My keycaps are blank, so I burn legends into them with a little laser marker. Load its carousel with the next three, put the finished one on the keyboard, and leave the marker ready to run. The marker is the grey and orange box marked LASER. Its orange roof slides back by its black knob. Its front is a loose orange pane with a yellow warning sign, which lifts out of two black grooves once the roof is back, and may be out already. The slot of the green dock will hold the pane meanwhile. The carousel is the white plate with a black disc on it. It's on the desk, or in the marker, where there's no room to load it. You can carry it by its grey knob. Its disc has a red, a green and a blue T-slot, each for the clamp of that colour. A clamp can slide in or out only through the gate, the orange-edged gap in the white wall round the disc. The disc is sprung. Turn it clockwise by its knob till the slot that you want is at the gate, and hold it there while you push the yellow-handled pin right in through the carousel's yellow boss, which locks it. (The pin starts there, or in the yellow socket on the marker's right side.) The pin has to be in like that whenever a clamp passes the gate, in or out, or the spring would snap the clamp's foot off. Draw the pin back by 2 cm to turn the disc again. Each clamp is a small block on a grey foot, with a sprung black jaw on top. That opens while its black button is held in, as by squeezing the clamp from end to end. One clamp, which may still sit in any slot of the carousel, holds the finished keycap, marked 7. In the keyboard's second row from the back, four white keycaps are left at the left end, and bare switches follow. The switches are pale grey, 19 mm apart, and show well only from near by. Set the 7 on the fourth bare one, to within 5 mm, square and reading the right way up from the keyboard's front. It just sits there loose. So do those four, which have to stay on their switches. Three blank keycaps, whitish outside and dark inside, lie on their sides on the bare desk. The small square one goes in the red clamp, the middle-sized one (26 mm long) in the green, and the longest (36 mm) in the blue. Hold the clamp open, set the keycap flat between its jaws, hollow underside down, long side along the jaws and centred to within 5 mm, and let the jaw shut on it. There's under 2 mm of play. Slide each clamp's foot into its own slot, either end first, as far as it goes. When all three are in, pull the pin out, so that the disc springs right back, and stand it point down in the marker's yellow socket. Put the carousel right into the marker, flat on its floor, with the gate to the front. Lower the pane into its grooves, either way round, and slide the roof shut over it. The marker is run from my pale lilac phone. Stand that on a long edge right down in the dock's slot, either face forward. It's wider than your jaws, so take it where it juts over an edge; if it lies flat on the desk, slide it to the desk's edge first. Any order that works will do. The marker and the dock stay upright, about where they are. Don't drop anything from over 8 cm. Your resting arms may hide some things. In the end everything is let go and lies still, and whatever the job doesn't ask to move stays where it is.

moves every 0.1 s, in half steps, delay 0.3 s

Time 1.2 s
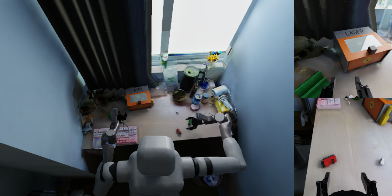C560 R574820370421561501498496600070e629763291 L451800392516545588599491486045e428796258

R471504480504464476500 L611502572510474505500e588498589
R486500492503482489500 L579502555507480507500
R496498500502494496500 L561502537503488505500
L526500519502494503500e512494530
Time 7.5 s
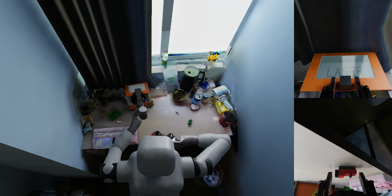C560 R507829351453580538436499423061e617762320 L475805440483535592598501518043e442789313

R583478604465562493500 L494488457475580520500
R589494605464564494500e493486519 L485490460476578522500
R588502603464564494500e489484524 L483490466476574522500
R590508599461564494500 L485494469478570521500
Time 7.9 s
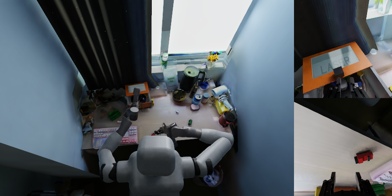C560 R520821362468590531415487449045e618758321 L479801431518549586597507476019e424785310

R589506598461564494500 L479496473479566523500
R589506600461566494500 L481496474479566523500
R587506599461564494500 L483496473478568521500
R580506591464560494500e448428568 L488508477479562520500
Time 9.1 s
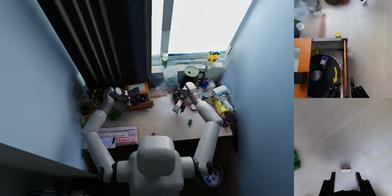C560 R562826404488598483418500558045e597739344 L478807415558581510518500402019e410747330

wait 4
R500516500500498500500 L504516500
R497532499500496500500 L509530499
R500536496 L511538498
R500530496499496498500e482496509 L511536498
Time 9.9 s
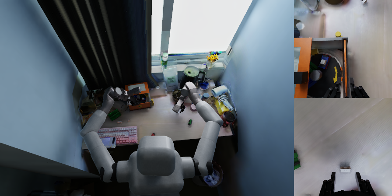C560 R562826405488598483418500557045e597739344 L478808415557581511518500402019e410747330

R501524497e484488508 L509532499
R504518500 L509530499
R504510500499500498475 L506518501498500501481
R502506499500500500475 L502508499498500501481
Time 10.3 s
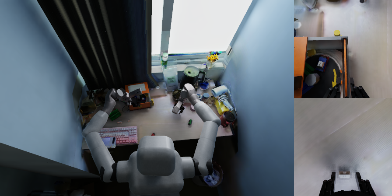C560 R561832404488598483417499555045e594740345 L480814415558581511518500402019e412749331

R502504499500500500484 L500502500500500500491
hold
R501502497499502498495
R502502496499502498495
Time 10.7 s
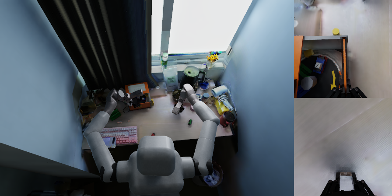C560 R561833404488598483416500555025e593740346 L481817415557581510517500402004e414751331

R496480493503496501505 L500478500
R488458489506492501500 L500456500
R462438477518482503500e556432479 L501438502
R439434463529470505500e566424470 L501432502
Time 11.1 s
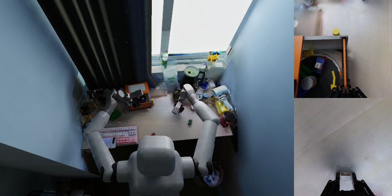C560 R561833404489598483416500555025e594739346 L481817415557581510517500402004e413750331

R421452441536458506500 L501430502e488460503
R410474436541454505500 L501428502e490458504
R400490423542450507500 L501432502
R399494424543450509500e532518475 L501432502
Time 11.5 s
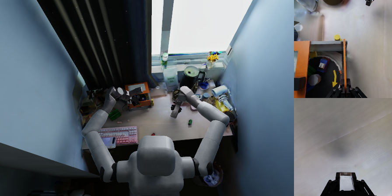C560 R552823399488599496409491540025e604729342 L481807415557581510518500402004e411746331

R400498423540452508500e521530485 L490436499500498500496
R394500420539452509500 L481438496499494498496
R394500420540450508500 L437468485498484497496
R397500418540450508500 L400496475495476496496
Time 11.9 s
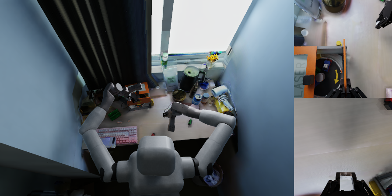C560 R533821386481596523402481502025e611728336 L480794415557582510518500402004e409740331

R397502418539452506500e476542515 L376516471493472497496e426498431
R397502418539452506500e467550518 L382514470493474497496e435496430
R396506416538452507500 L379516469494474499496
R401510418538452507500 L380514471493472497496
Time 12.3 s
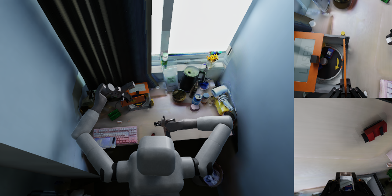C560 R513820373466584543409482462025e609733337 L466790412557581515530497405004e400738324

R425534429529462505500 L380514471493472497496
R447558438521472503500 L380514471493472497497
R473562460513484501500e469554500 L404526475496478498496
R485552472507490500500e484546493 L430538482496482498496
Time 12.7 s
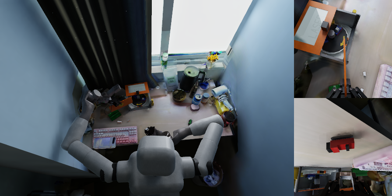C560 R493821359446567550428494431025e601742342 L441793406554581523548493412004e389737310

R494538487 L468544490496492498496
R496526493 L488542496
R498512501 L502526499
L503510498
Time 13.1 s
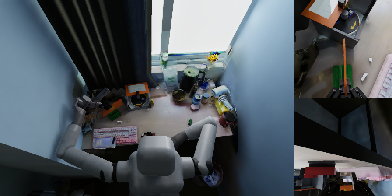C560 R487831352439562550437500423025e595750342 L424799402551581528559490420004e385738301

hold
hold
hold
hold
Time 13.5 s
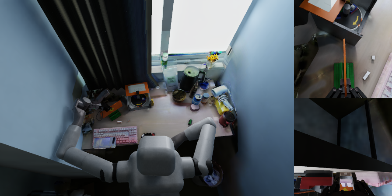C560 R487833352439562550437500423025e594752342 L423804402551581528560489421004e385739301

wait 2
L504512495
L506524491501500502497
L503532493
L500534500
L497534502
L494532501
L496528500
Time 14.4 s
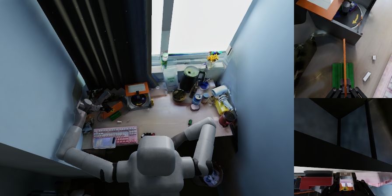C560 R487833352439562550437500423025e594752342 L424807401551581528560490420004e385740301

L497528499
L499528498
L499526498
L499516498
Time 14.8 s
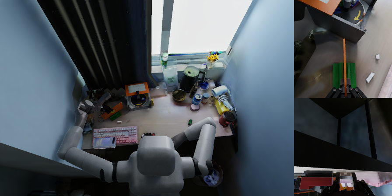C560 R487833352439562550437500423025e594752342 L424813402551581528560490420004e385742302

L499508498
hold
hold
R500500500500500500517 L498502501498498501518
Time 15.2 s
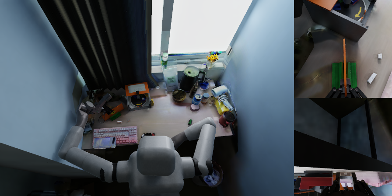C560 R487833352439562550437500423025e594752342 L424817401551581528560490420004e386743302

R500500500500500500517 L498502501498498501518
R500498500500500500513 L498500501500500500515
hold
hold
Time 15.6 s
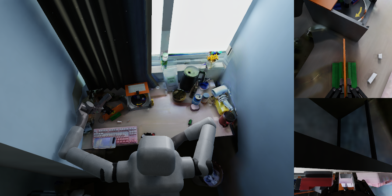C560 R487833352439562550437500423034e594752342 L424817401551581528560490421012e386743302

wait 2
R503474501 L496476498
R506446501500498500500 L492450495
R507416538500486496484 L510430505507490500500
R513404570497478492484 L531424516513480499500
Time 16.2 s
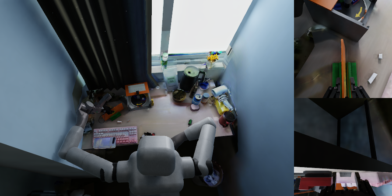C560 R487833352439562549437500423041e595751342 L424816401551581528560489421021e386743302

R523402606502476492489e557398486 L564448524517470497523
R529416611501476490500e547416480 L579474528521460496523
R545444625501478490500 L591492521521462496515
R552460628501478490500 L590494519520464497500e512554500
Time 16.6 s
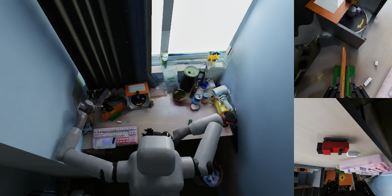C560 R489820357437568539447499415027e601738342 L426804404547579538569493428025e384741298

R564478632501480487500 L592492523518462496500e524568516
R563482631501480487500 L596492525521460492500
R563488628500478488500 L604490527524458492500
R561488624499478487500e457496525 L610490528525454494500
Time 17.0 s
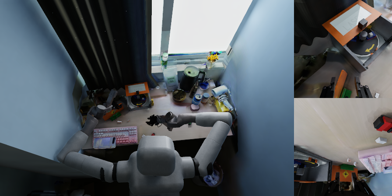C560 R499810382436574523466500406026e606724340 L443801412530570565590502456043e387750298

R562490626499478487500e442506532 L622488533527450490500
R556490623498478489500 L628490535527448490500e664616574
R531510606499484491500 L607518539521458492500e663594557
R503528588500490493500 L584542544515466490500
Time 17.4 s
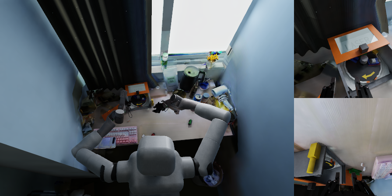C560 R511808402440579511481500402026e600721343 L458798418508556582599505487043e398765307

R480538550500494496500 L532566548508480497500
R475536532 L514580548500494500500
R484522512 L489566540e533512500
R492510503 L493544526e527512497
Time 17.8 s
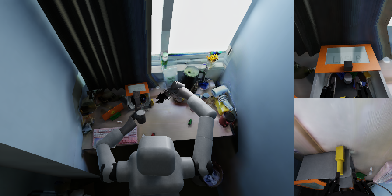C560 R515810421443582504492499400026e583727350 L476801427486543589599500516043e425780318

L495524510
L495508503
hold
hold
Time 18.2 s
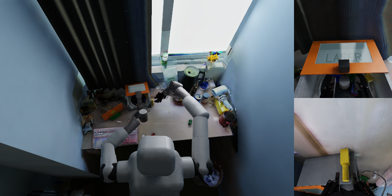C560 R513813424444582504492499400026e576732351 L476812434484543589599500517043e432782319

hold
hold
hold
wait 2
R486514500 L498516508
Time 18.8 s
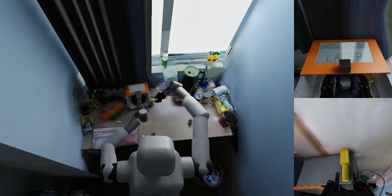C560 R513813424443582504492499400026e575732351 L476813434484543589598500518043e433783319

R471526499 L498532515
R466528498 L497536514
R471520499 L497528511
R484510501501502502474 L499514506501500502469
R493502500501500502474 L501504502501500502469
R500500500500500500484 L503500501500502500479
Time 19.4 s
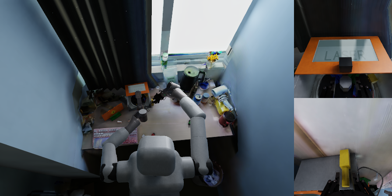C560 R508818424444583504492500400026e571735351 L475818437484543589598500518043e434783319

R500500500500500500484 L500502500500500500487
R500500500500500500484 L500502500500500500487
L502500499500500500487
R502484499 L501494494
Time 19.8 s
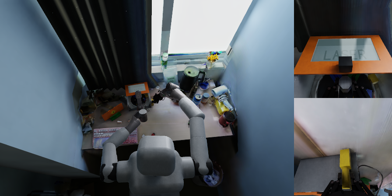C560 R507818424443582505492500400017e571736351 L475819437484543589598500518026e435783319

R502470499 L503488489
R500458500 L506488475
R498456501 L508490467
R503456501 L507492462
R506458501 L508490464
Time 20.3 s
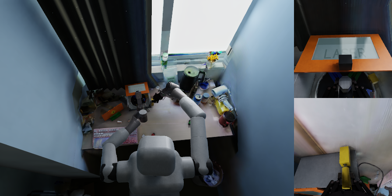C560 R507815424443582505492500400017e572733352 L476819435484543589598500518026e434783318

R518466498 L508486464e495520470
R526472496 L508484464e499522468
R520484497 L507486465
R508494502 L507486470
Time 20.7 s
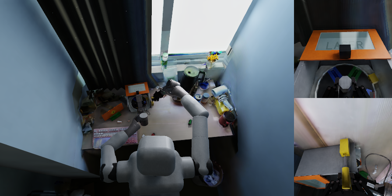C560 R507808424443582505492500400017e575728351 L477818428484544589598501518026e432785315

L504486483
L502488496
L499490503
L499490503
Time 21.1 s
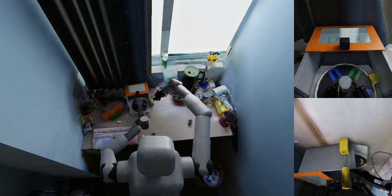C560 R510805423443582505492500400017e578726351 L478817421484544588598500518026e431788310

L499490503
L501492502
L499494503
L499496503
L499496503
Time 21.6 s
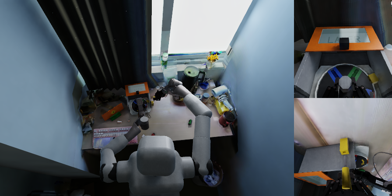C560 R510805423443582505492500400017e578726351 L478817421484543589598500518026e431789310

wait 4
R513498487486520504490 L505494478
R527496476473540510490 L509490457
R546490464458564519490 L513490442
R556488453448580523490 L515492437e504528450
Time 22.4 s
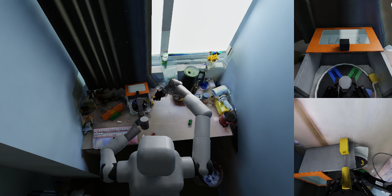C560 R510805423443582505489498401017e580726350 L478816420484543589598500518026e431789309

R563490446444584523490 L514492435e511532441
R559488444444584523490 L514498432
R556492446447578521490 L513500433
R554494447450572522490e590536425 L514498432e515526437
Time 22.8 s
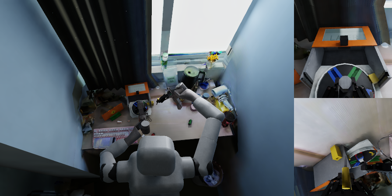C560 R519804416436577510447465423017e597726344 L480812410484542589598501518026e430792303

R555502449444574521490e575530427 L533502444497508499490e524528436
R555508449440574521490 L551508454495514496490
R555520449434574522490 L568510469499528498490
R558532450428572521490 L579516479500540500490e486502478
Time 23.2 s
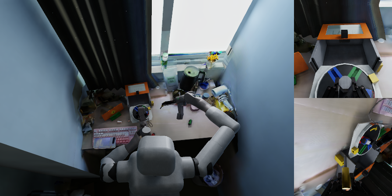C560 R530803406433572519426436482017e617732331 L483810398484542590599501517026e432796294

R556546451424566522490 L581524482498548501490e475496483
R551552454422562525490 L578528482498548501490
R552564456418560527490e513534471 L571526482499546503490
R553572457416560529490e508542476 L572522483499546503490
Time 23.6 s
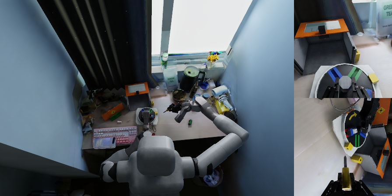C560 R540806396432570519446434552017e626734320 L497812393505542591600499495026e431797289

R547568461424554526490 L544522491498528501490
R542564465431546522490 L518522496498514501490
R521552477455528514490 L505524497
R503548486478514507490 L502526496
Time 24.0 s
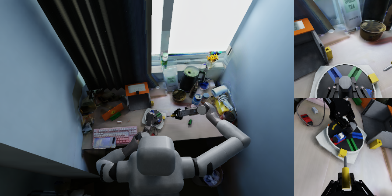C560 R549818388424564510490472595017e628739315 L512816390533543584593500464026e424795291

R485538495490504504490 L501518497
R482536497 L502512496
R486520500 L502506496
R494506499e500510496 L502504496
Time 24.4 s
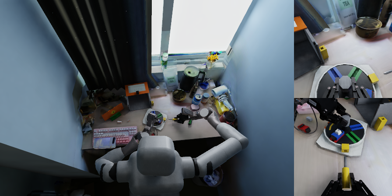C560 R552828384420559508509500600017e627744316 L513820390536543583592500460026e423794292

Re503508493 L504504495
L504504495
L502504496
hold
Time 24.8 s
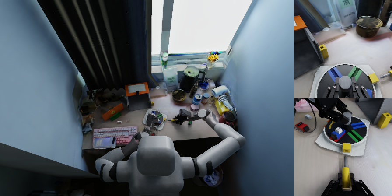C560 R550831384419559507509500600017e626746317 L513820390536543583592501460026e423794292

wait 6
R497500499
R494500501
R489500502
R488500503 L500504500
R487498501
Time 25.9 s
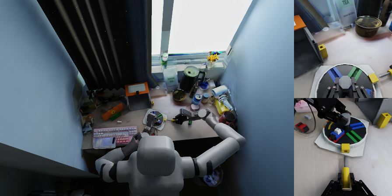C560 R550831384420559507509501600017e626747317 L513821390536543583592500460026e423794292

R488498500
R487498501
R489498502
R488498500
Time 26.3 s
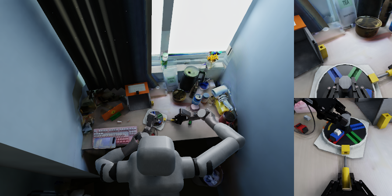C560 R549831384420559507509501600017e626747317 L513821390536543583592500460026e423794292

R488498503
R487498501
R489498502
R487498501
